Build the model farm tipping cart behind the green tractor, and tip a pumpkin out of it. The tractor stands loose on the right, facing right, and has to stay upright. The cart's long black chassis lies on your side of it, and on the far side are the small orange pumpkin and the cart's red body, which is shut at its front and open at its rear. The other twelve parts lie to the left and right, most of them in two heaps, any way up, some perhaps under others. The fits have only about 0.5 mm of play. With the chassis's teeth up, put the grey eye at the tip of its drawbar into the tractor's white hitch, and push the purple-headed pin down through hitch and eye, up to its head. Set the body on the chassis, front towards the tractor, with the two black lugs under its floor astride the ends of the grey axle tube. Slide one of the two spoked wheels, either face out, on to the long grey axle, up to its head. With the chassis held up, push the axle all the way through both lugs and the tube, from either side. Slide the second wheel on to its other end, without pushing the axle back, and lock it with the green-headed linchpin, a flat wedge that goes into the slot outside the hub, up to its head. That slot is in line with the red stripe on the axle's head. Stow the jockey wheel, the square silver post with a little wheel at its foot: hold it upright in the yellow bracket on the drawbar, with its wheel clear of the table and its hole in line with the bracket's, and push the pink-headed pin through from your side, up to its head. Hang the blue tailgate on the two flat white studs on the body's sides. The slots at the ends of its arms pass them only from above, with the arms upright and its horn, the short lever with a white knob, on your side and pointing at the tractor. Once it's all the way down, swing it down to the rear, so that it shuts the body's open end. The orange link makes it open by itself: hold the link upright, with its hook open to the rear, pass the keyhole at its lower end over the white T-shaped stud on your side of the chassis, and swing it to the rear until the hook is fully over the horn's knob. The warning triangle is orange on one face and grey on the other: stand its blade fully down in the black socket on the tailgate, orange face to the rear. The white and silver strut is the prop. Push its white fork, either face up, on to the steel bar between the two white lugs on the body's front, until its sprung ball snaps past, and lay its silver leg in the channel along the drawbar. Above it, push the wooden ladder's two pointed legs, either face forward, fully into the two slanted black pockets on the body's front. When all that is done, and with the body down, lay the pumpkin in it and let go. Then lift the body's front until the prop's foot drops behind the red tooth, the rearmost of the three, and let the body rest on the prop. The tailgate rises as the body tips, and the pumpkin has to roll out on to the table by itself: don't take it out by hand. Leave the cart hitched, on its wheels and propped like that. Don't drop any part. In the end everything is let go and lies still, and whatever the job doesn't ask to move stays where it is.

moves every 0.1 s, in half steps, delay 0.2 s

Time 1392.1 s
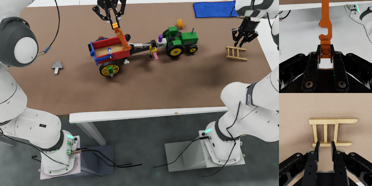C563 R641711432497598482598500482025e617589341 L480640392527563427596480518021e408595339

L540590501475486512490
L536590500477486515490
L532584500479488513490
L528568500483490511490
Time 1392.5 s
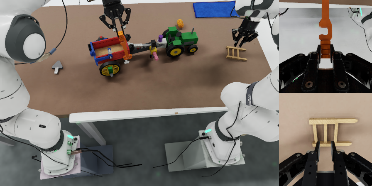C563 R641711432497598482598500482025e617589341 L484653393525556421597490524021e411599346

L524558504485490511490
L522550505487490509490
L520542507489490509490
L515532513493492508490
